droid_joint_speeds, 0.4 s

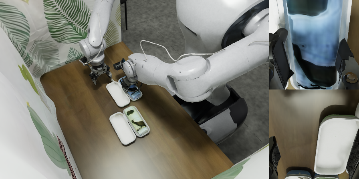R joints 6 -51 -26 -83 150 42 -51, 438 -220 81, 0 1 -100, -99 -11 0, 81. L joints 3 -96 30 -75 8 -3 -41, 313 -132 42, 1 -30 -96, -100 -2 0, 50. Camera 587 410 873, -28 -50 -82, -87 50 -1

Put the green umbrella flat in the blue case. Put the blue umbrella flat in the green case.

[0.05, -0.02, -0.07, 0.00, 0.02, -0.02, 0.05, 0.32, -0.01, 0.00, 0.01, 0.00, -0.01, 0.00, 0.00, 0.70]
